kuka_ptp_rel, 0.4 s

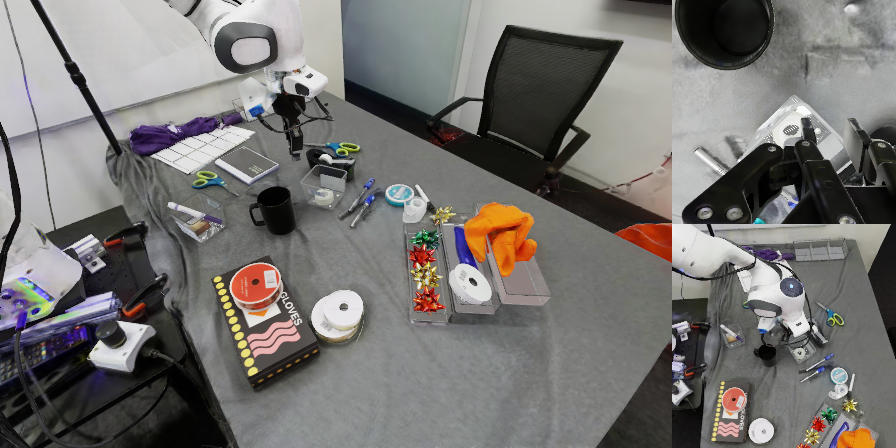R joints -1 21 -4 -116 8 137 6, 595 -43 167, -1 7 -100, 32 94 6, 29. Camera 261 -728 607, 40 62 -68, 81 -59 -6

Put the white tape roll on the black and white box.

PTP_REL {A1 0.22, A2 7.57, A3 -0.97, A4 7.80, A5 -0.79, A6 0.16, A7 0.20}
GRIP(29.5)
